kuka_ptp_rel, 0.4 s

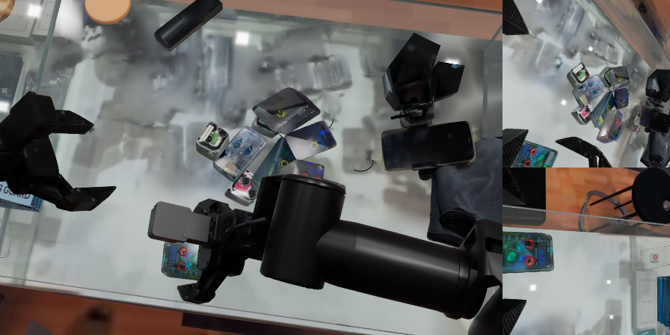R joints -66 -16 82 -104 -49 66 16, 340 141 48, -2 47 -88, 100 0 -2, 103. L joints -7 52 2 -118 10 51 -66, 453 272 147, 33 -58 -74, -87 -50 0, 103. Camera 165 13 1061, 32 4 -95, 13 -99 0

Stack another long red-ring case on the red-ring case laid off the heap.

R: PTP_REL {A1 -0.79, A2 -0.51, A3 1.80, A4 1.93, A5 0.81, A6 -4.30, A7 1.91}
R: GRIP(102.6)
